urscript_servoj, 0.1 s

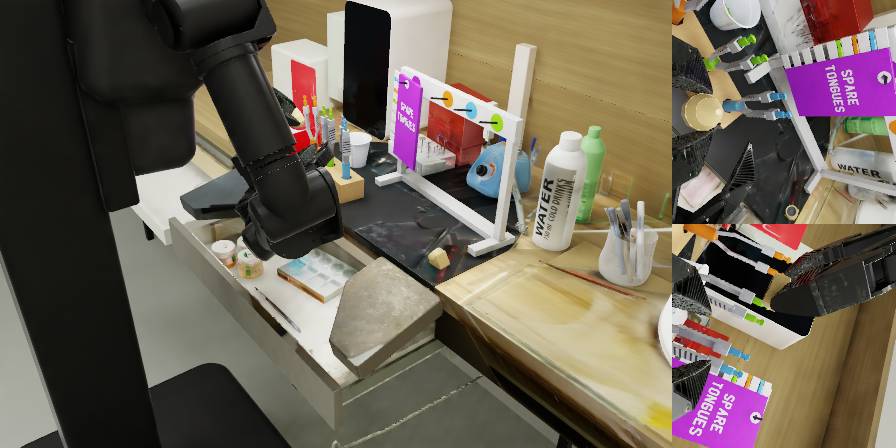R joints -12 -32 78 -91 15 -16 -66, 347 5 149, 89 36 29, 22 -88 42, 42. L joints -37 75 -66 -152 80 29 41, 321 68 194, 59 -50 -64, -64 -76 1, 33. Camera -380 -1075 737, 49 70 -52, 81 -58 -1
servoj([-0.2022, -0.5563, 1.3582, -1.5821, 0.2608, -0.2864, -1.1575]) # right
rq_move(143) # right
servoj([-0.6500, 1.3134, -1.1588, -2.6545, 1.3917, 0.4984, 0.7132]) # left
rq_move(166) # left

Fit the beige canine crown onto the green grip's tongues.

servoj([-0.1735, -0.4314, 1.3501, -1.5178, 0.1782, -0.3316, -1.1921]) # right
rq_move(142) # right
servoj([-0.7265, 1.3186, -1.0975, -2.6189, 1.4871, 0.5392, 0.6733]) # left
rq_move(255) # left
